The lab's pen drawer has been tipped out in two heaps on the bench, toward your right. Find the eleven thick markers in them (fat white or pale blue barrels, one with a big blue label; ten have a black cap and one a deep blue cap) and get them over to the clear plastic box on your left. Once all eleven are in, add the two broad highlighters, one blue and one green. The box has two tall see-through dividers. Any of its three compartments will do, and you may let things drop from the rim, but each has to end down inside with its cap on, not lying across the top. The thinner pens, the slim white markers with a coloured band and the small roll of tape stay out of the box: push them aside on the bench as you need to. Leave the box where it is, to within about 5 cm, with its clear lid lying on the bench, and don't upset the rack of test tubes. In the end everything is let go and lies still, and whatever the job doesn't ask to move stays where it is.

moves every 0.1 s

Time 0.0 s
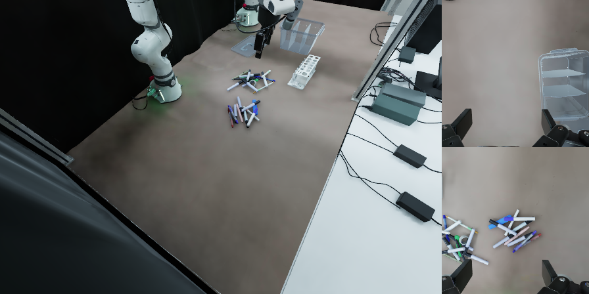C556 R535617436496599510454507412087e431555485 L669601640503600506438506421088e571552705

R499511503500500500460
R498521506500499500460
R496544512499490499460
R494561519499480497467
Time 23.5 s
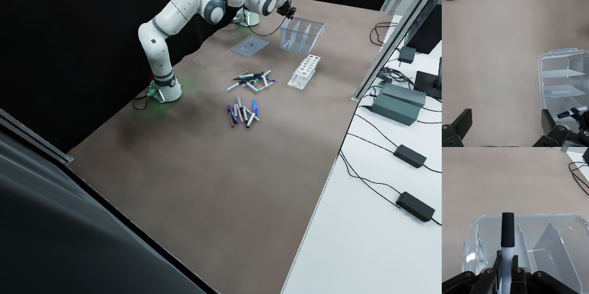C556 R612669622559572537570477432015e478609533 L669601640503600506438506421088e571552705

R510493500
R507494500
R505497501
R504499501
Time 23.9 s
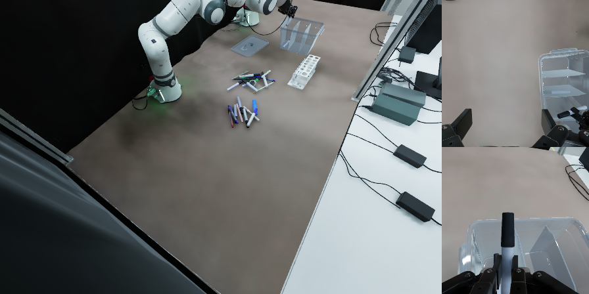C556 R613667621560571537569477432015e478610533 L669601640503600506438506421088e571552705

R503501501
R502502501
R502501500
hold
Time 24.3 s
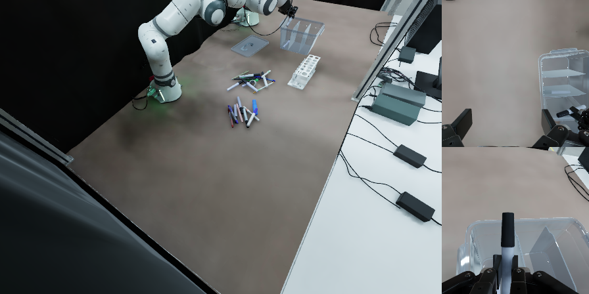C556 R614668622560571537569477431015e478611534 L669601640503600506438506421088e571552705

hold
hold
hold
hold
hold
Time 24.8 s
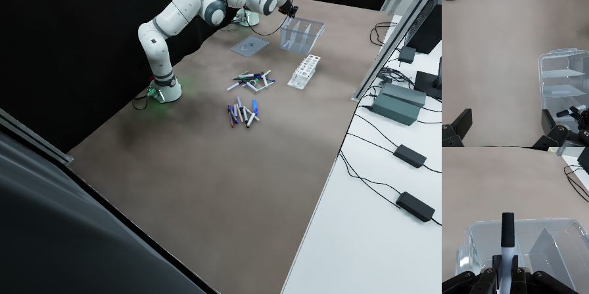C556 R614668622561570537569477431015e478612534 L669601640503600506438506421088e571552705

R499500500499499501519
R499500500499499501519
R493498491500500501519
R488496483500500500509
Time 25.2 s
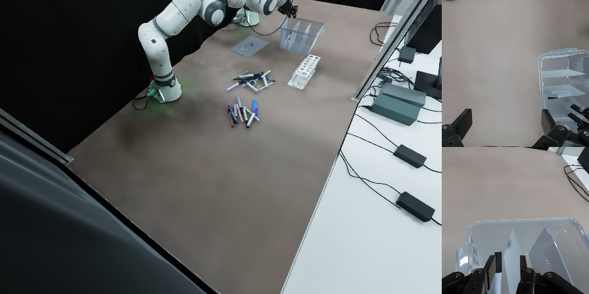C556 R614668621561570537569477431034e478610533 L669601640503600506438506421088e571552705

R473492462502504505500
R459488441505508509500
R444485421507515516500
R431484409509519521500
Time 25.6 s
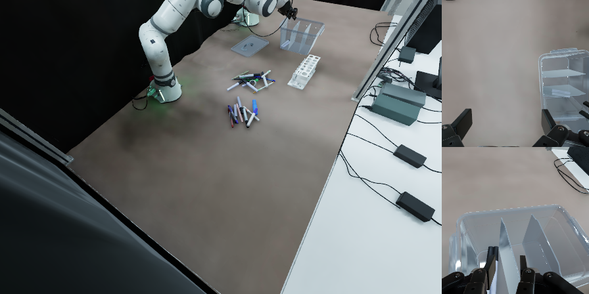C556 R611665609560572535563484424034e475597527 L669601640503600506438506421088e571552705

R419489405512523525500
R412494405514526527500
R410502406514530528500
R410508407514533529500
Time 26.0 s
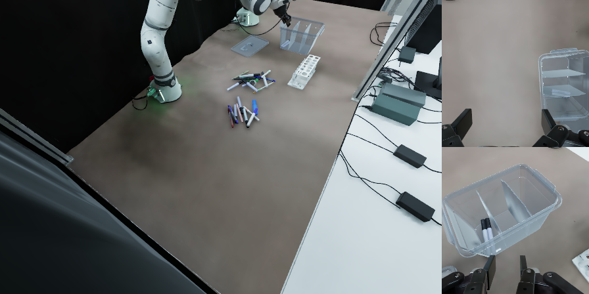C556 R595663583551580530540509409034e464575514 L669601640503600506438506421088e571552705

R412511409513537529500
R414511410513539529500
R416510411511542528500
R419509410510543527500
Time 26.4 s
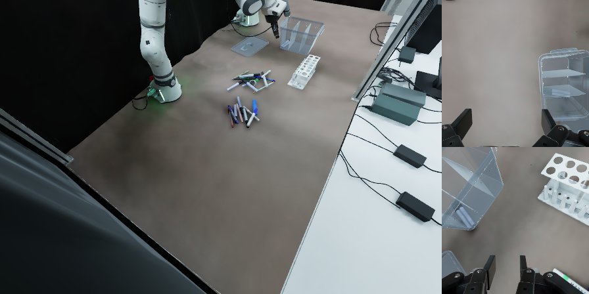C556 R576666558538590523497526403034e450563507 L669601640503600506438506421088e571552705

R420508411509545525500
R421507413508546524500
R421507414507547522500
R422507416506547521500
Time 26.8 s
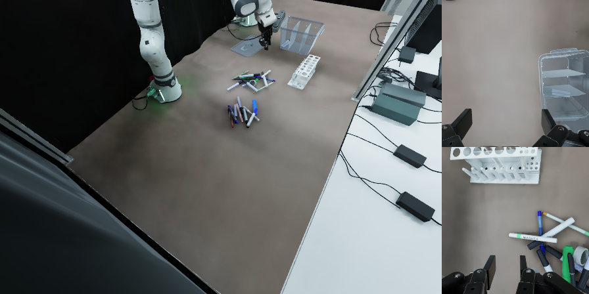C556 R559669531524596513448524418034e438556502 L669601640503600506438506421088e571552705

R422507417504545519500
R423508418502544517500
R424512419500541515500
R425516420498539513500
